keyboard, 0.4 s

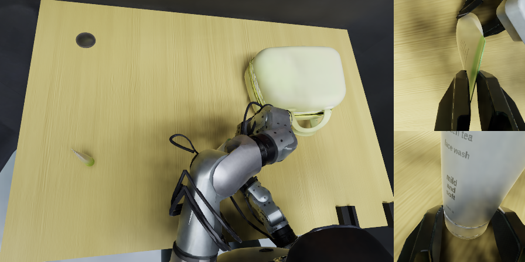R 223 703 144, -50 33 80, 84 -1 54, 37. L 219 567 150, -6 100 0, -17 -1 -99, 7. Camera 715, 18 94 29, 98 -19 0

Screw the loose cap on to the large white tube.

R> d1 q6 x7 L> e16 x7
